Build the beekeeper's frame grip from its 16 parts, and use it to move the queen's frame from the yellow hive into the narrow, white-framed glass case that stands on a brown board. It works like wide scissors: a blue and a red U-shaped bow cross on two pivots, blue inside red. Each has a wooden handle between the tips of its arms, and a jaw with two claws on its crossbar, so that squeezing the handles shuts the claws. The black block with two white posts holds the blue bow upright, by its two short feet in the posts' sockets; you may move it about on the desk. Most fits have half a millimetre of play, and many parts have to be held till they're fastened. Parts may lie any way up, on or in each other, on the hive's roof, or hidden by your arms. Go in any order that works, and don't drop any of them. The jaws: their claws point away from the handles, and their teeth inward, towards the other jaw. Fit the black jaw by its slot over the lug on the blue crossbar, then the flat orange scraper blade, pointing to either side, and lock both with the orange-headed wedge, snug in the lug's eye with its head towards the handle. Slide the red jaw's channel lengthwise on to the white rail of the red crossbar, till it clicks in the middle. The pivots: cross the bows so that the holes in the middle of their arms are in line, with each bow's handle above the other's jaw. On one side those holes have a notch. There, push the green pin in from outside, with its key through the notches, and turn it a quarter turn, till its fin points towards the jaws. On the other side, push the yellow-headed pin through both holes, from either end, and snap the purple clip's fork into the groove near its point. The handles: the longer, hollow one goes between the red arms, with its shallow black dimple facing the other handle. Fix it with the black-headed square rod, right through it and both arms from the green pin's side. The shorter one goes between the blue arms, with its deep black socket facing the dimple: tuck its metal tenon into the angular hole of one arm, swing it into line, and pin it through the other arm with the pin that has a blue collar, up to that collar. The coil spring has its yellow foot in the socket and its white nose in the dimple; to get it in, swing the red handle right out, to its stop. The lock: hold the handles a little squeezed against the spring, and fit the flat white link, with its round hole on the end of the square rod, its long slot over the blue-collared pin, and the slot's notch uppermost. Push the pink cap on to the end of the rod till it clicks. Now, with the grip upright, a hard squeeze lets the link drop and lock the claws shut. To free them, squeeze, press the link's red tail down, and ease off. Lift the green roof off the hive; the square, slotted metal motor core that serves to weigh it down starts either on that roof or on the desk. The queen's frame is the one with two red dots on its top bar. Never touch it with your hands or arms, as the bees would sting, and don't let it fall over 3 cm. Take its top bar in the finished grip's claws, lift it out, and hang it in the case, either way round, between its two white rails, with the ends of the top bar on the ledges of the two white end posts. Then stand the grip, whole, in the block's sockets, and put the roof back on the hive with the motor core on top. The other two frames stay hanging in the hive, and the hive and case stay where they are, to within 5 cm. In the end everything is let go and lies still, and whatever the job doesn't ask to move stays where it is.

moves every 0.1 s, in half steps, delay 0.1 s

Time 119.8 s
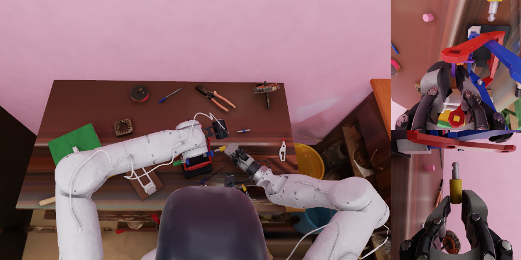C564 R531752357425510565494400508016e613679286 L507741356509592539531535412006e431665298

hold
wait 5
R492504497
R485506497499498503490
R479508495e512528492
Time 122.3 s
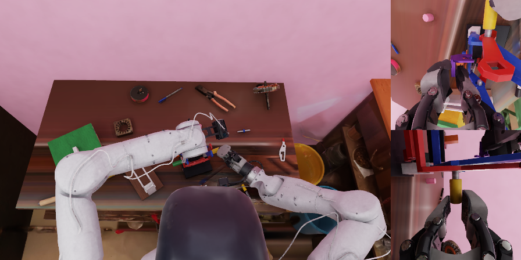C564 R522753354423508564497400508016e620691279 L507741356509592539531535412006e431665298

R499500494500512496490
R496496497502502490490
R496494500503492487490
R497496504501488497490
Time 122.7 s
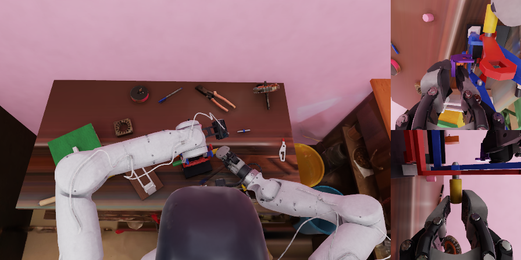C564 R522753354424511564491401507016e621693278 L507741356509592539531535412006e431665298

R497500504497488508490
R494502501499498507490e500520496
R489502497501508502490e503520492
R492500493498508501490
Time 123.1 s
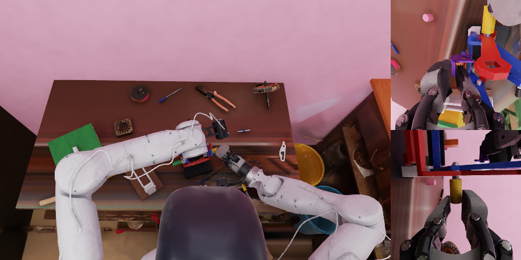C564 R521753354423509563494400507016e621693277 L507741356509592539531535412006e431665298

R494502492
hold
hold
hold
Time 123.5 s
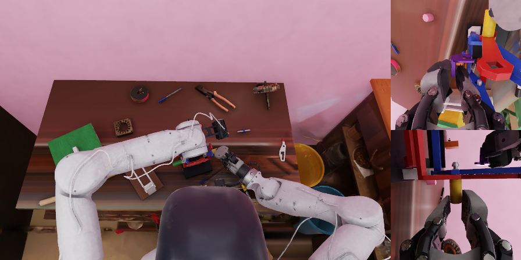C564 R520753354424510564494400508016e621694277 L507741356509592539531535412006e432665298

L504512500503504501495
L507522501505506502495
L505526497506504504495
L501518497
L501514497501502502495
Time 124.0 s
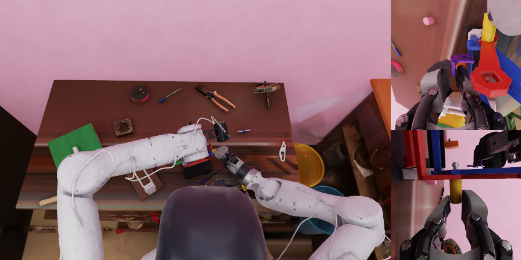C564 R520753354424510564494401508016e621694277 L508744356509590542528539412006e432666298

L502516499503502501495
L504518498503504501495
L503520496504504503495
L502518499
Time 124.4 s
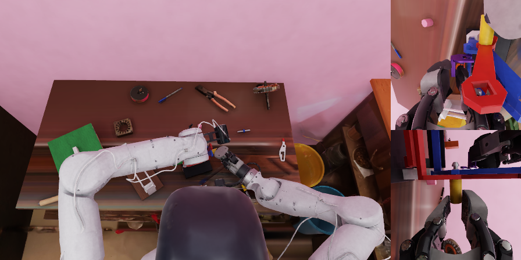C564 R520753354424510564494401508016e621694277 L508747356509589545526541413006e433667299

L501514497
L500506500
hold
hold
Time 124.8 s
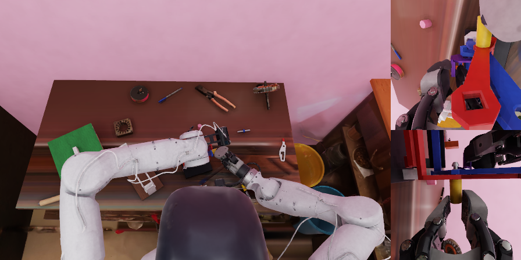C564 R520753354424510564494401508016e621695277 L508748356509589545526541413006e433667299

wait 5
L503504496501500502495
L505508493
L503510487
L503508485
L504506487
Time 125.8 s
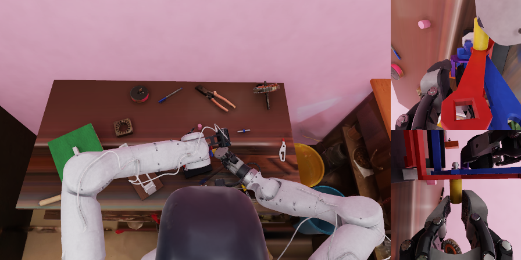C564 R520753354424510564494401508016e621695277 L509749354508589545526542413006e434668299

L503504487
L503506485
L503506485
L504506487
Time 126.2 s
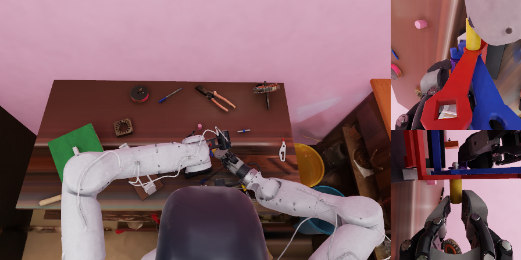C564 R520753354424510564494401508016e621695277 L510750353508589546526542413006e434668299

L503506485
L504506487
L502506490
L502504495
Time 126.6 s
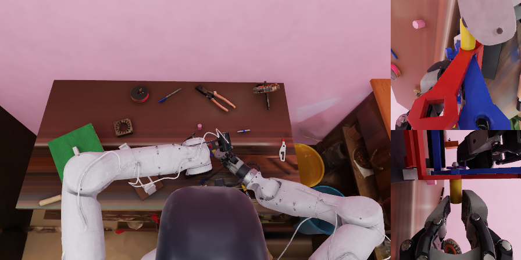C564 R520753354424510564494401508016e621695277 L510750351508589546526542413006e434668299

L502504495
L502504495
L502504495
L502504495
L502502495
L500502496
L500502496
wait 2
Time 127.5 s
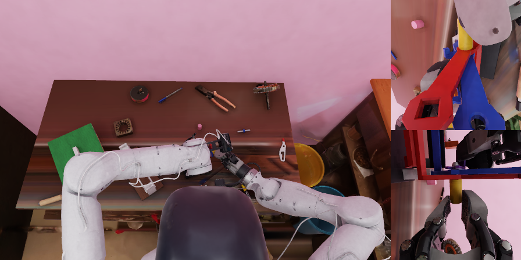C564 R520753354424510564494401508016e621695277 L510751351508589545526542413006e434668299

hold
L501502497
L502502495
L502502495
L502502495
L502502495
L502502495
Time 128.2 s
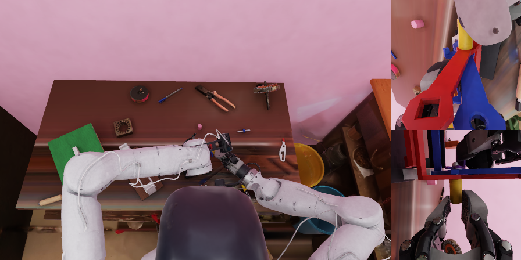C564 R520753354424510564494401508016e621695277 L510751350508589545526542413006e434668299

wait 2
L500500500
hold
L498500501500500500514
L498500501500500500509
L499500503500500500506
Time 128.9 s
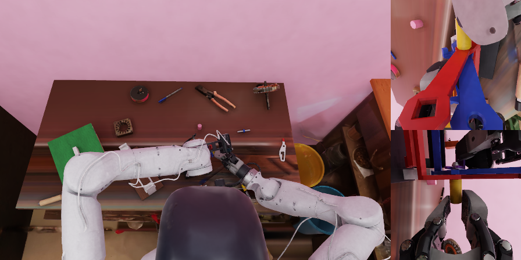C564 R520753354424510564494401508016e621695277 L511751349508589545525542413014e434668299

L499496507
L497496508
L497496508
L495468496
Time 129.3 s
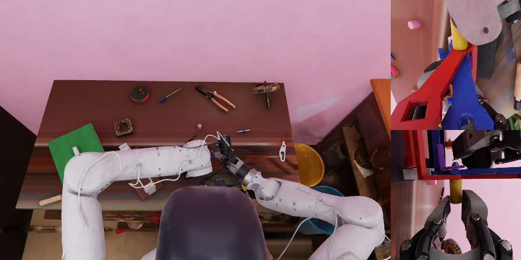C564 R520753354424510564494401508016e621695277 L511752349508589545525542412014e434667299

L494440483504498498500
L495440491
R500498500500500500514 L488440495503500483516
R500498500500500500512 L479434495498500470516
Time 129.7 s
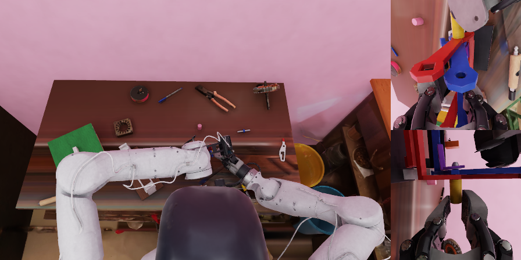C564 R520753353423510564495401508021e622695275 L509741344515589544527539412023e425664296

R522498482500500500510e523504470 L475430499499498462511
R551498467e541500445 L479440499500500464500
R553504473497506499500 L483460502501500475500
R522508477484506490508 L478466500501498475500e437526469
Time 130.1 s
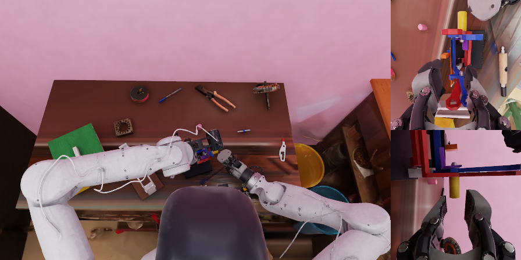C564 R525752348423510563495401508027e626694271 L506732343533584542533532411030e411665290

R501512472472506481508 L475462495499500467500e423534456
R492504475472506481506 L464464496498498461500
R485504480472506481500 L461470493496498462500
R483506484471506479500 L454480490496498462500
